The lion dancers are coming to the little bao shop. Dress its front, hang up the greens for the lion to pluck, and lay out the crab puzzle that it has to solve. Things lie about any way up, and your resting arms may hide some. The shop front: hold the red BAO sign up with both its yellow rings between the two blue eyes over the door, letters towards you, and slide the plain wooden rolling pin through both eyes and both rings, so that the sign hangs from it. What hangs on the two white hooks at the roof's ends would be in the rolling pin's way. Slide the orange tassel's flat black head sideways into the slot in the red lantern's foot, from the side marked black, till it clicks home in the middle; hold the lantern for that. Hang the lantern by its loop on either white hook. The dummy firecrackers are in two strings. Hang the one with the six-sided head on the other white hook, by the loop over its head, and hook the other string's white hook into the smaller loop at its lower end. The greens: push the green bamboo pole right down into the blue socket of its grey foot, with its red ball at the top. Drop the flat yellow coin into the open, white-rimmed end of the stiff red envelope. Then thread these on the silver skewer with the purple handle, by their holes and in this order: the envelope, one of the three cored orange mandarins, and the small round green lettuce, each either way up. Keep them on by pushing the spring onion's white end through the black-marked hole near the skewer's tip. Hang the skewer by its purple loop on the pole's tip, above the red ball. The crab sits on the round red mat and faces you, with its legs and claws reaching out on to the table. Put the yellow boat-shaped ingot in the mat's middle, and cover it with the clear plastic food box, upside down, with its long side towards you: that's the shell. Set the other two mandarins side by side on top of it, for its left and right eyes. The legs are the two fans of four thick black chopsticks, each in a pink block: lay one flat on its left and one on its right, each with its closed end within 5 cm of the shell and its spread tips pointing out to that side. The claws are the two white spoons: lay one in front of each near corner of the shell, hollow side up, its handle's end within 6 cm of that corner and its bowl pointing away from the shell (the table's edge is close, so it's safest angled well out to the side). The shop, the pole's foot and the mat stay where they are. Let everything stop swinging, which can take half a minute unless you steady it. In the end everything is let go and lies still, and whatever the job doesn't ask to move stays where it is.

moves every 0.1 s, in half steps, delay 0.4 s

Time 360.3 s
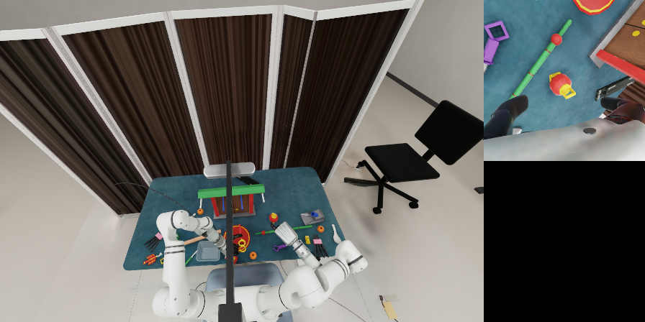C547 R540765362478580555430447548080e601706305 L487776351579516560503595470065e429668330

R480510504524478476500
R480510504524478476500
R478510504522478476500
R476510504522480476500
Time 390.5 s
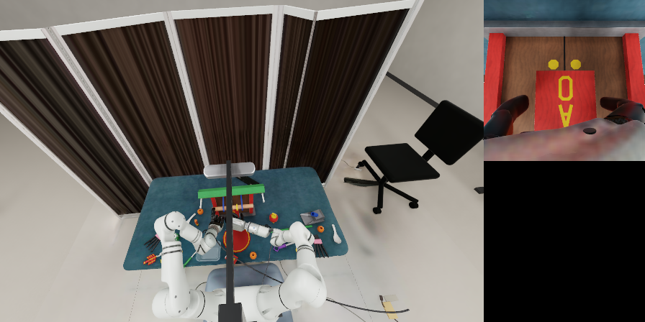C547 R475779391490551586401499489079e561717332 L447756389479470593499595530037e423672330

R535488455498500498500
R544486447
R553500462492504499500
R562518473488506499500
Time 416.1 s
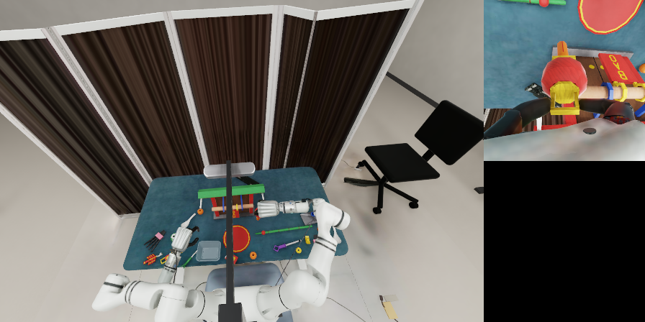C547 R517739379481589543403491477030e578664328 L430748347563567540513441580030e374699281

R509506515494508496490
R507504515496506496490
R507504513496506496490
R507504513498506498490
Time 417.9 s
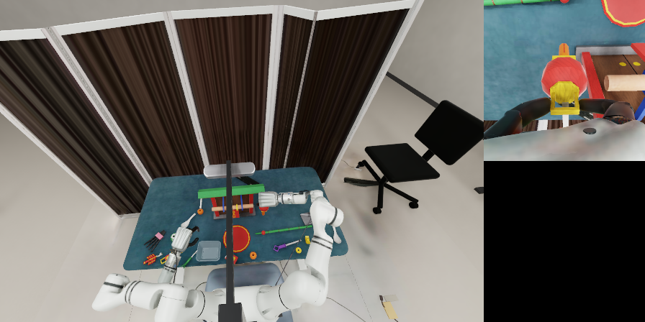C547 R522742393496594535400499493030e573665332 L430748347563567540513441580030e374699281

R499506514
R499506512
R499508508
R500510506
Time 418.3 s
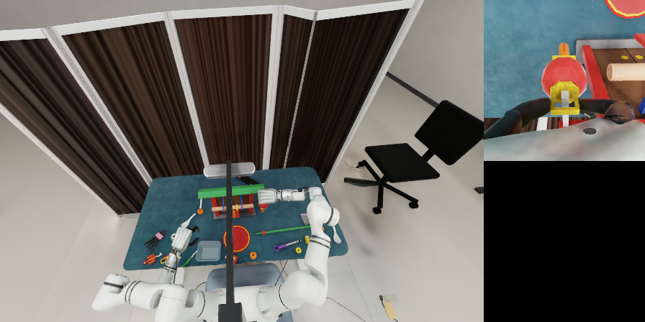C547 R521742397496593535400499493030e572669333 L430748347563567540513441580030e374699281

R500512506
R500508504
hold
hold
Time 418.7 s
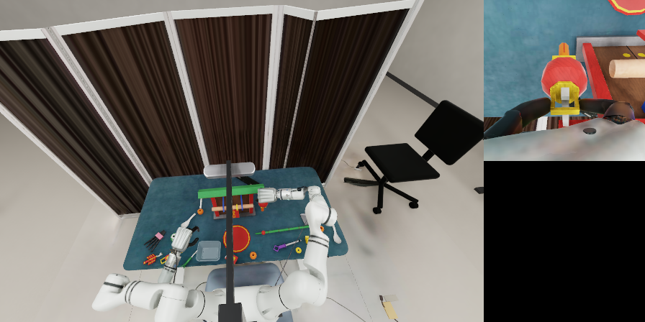C547 R521744399496593536400499492030e571671335 L430748347563567540513441580030e374699281

hold
R500500500500502500537
R500500500500502500537
R500498500500500500526
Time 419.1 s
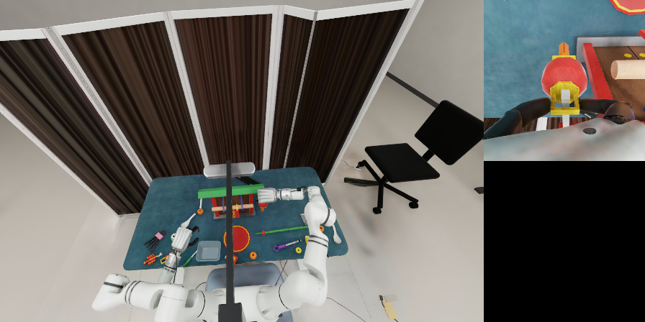C547 R521745399496593535400499492030e571673335 L430748347563567540513441580030e374699281

R500498502500500500506
R500502500
hold
hold
R501460490496504504500
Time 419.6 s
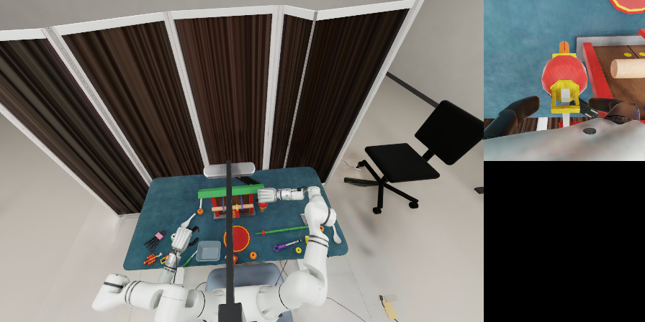C547 R521744400496593535400498493055e571673335 L430748347563567540513441580030e374699281

R501422480493510508500
R505424482491520511500
R509456483487526517500
R515480483485530519500
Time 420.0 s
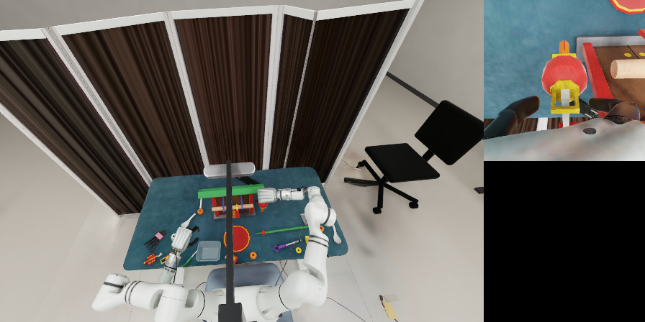C547 R521743398496594533400498494055e572670334 L430748347563567540513441580031e374699281

R519488485485530519500
R525494488485532517500
R529498492485532517500
R535506495485532517500
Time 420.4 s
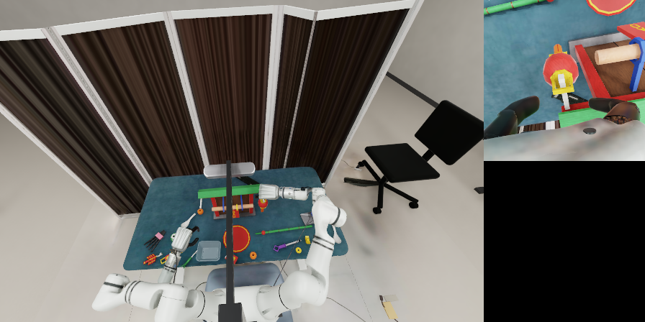C547 R522732395491596528401488508055e575660328 L430748347563567540513441580031e374699281

R538514499485534515500
R546522501485534513500
R550526502487534513500
R556536502487534513500
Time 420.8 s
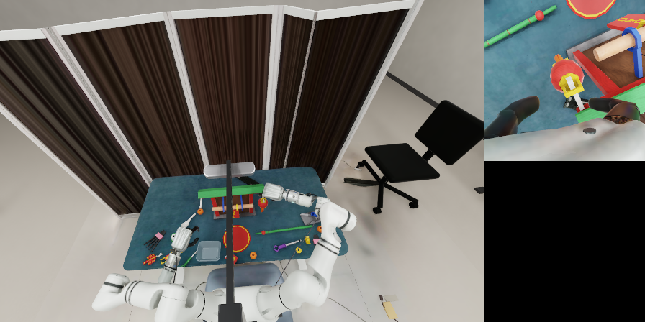C547 R526731393484597521407478531055e580657324 L430748347563567540513441580031e374699281

R558544502485534513500
R536530501491522507500
R534532499492520505500
R544540501491524509500
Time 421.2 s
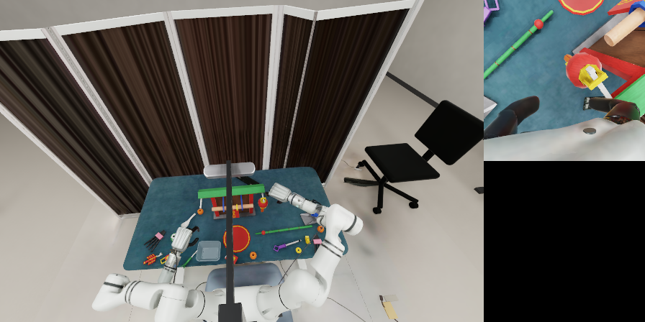C547 R537737394479596516422474556055e584658321 L430748347563567540513441580031e374699281

R546542499489522507500
R542542495492520505500
R548546496492522505500
R551552492490524505500
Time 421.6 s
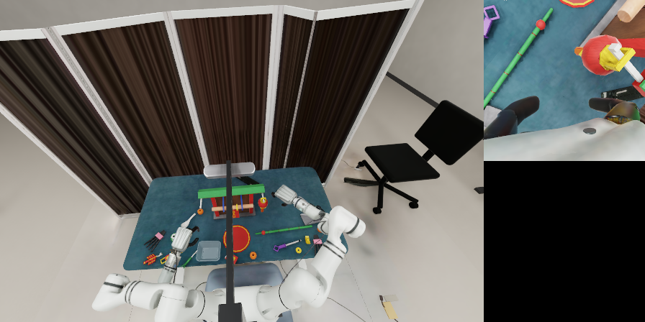C547 R544742395476596514432473568055e587661320 L430748347563567540513441580031e374699281

R551550488490524503500
R549552484490522505500
R550556482490522505500
R533536488494514502500
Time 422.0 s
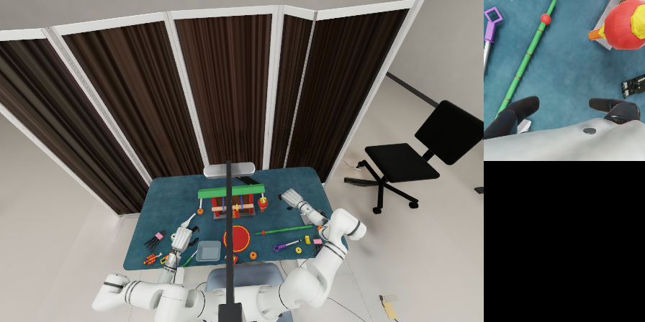C547 R555752394475596512446476581055e590667320 L430748347563567540513441580031e374699281

R531534484494514502500
R540542481494516502500
R548556472490520503500
R529534482494512502500
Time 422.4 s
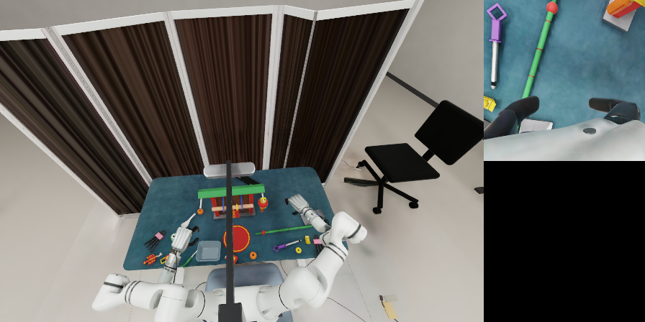C547 R563761391474596510458480588055e593672320 L430748347563567540513441580031e374699281

R530534480496512502500
R536542475494516502500
R547556465490520501500
R528534478494512500500
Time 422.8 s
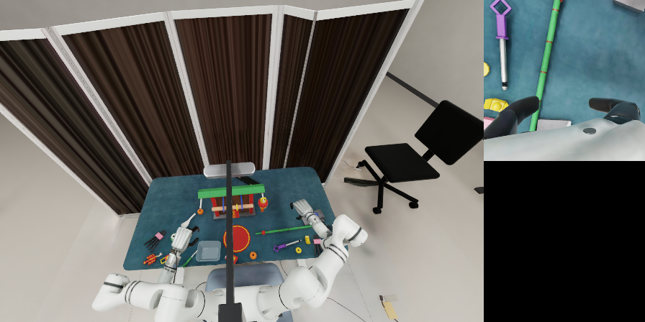C547 R570769388473596508468483593055e595677319 L430748347563567540513441580031e374699281

R526532474496510500500
R530540468494512502500
R541554457490516501500
R526532474494510500500
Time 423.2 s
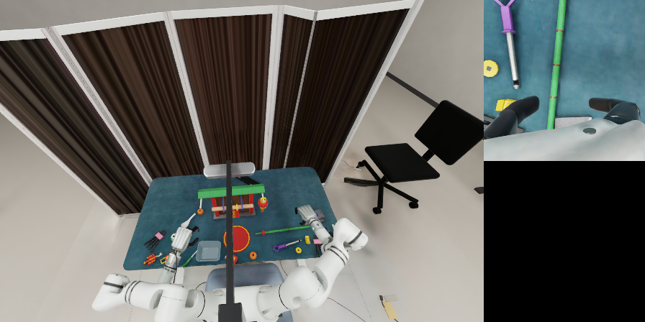C547 R577777383474596506477487597055e597681317 L430748347563567540513441580031e374699281

R524532472496510500500
R529540464494512500500
R535550455492514499500
R522532472496510500500
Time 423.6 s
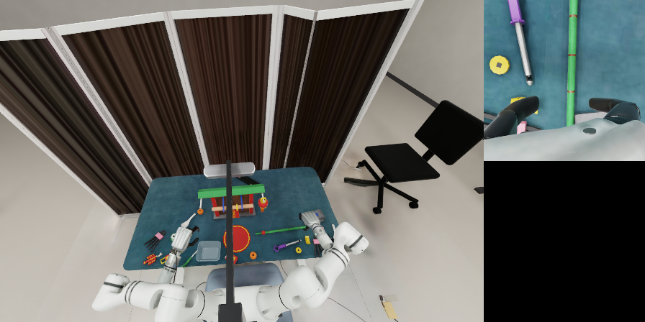C547 R583785376474596504486492599055e599687315 L430748347563567540513441580031e374699281

R518526477496508500500
R516524479496506500500
R518526477496506500500
R516522479498506500500
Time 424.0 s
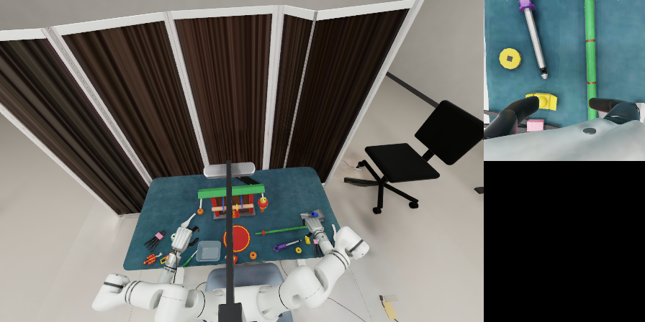C547 R588792370474597503493495600055e600691313 L430748347563567540513441580031e374699281

R513516485
R509514487498504500500
R509512489
R507510488
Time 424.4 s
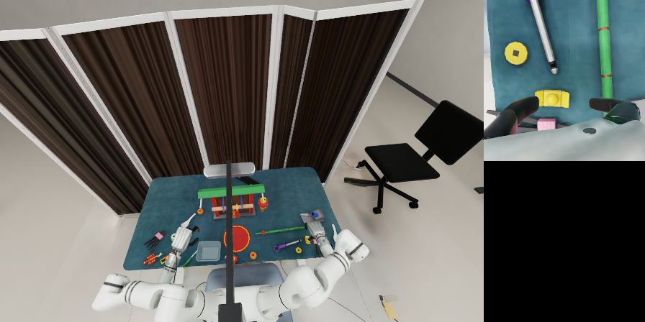C547 R591796367474597502497497600055e601694312 L430748347563567540513441580031e374699281

R509510491498502500500
R507510490
R507508492498504500500
R504506494
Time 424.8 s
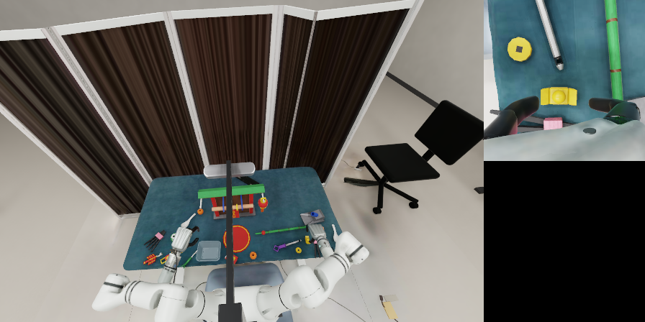C547 R592799364474597501499498600055e601697310 L430748347563567540513441580031e374699281

R502502496
hold
hold
hold
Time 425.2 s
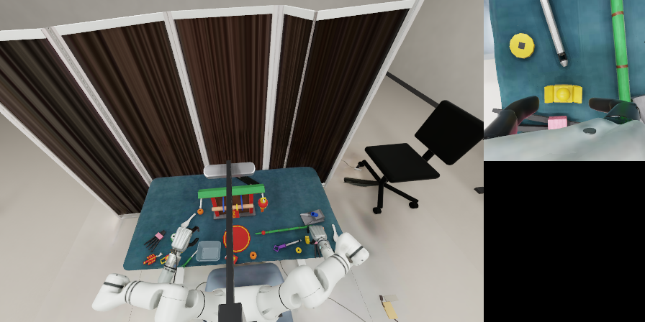C547 R593800363474597501501499600055e601698310 L430748347563567540513441580031e374699281

hold
R498516500
R496530500
R496534500
R498526500
R500514500
R500512500
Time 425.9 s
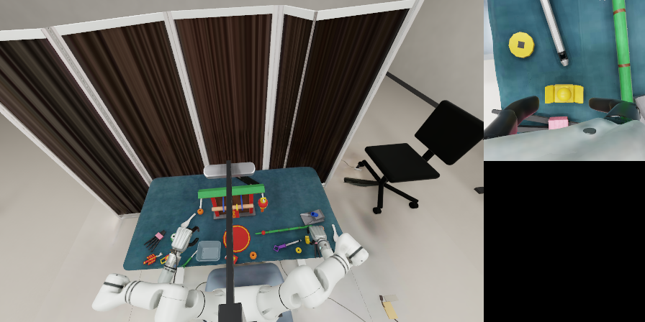C547 R593802363474597501501499600055e601699310 L430748347563567540513441580031e374699281

R500514500
R498516500
R498514500
R498514500
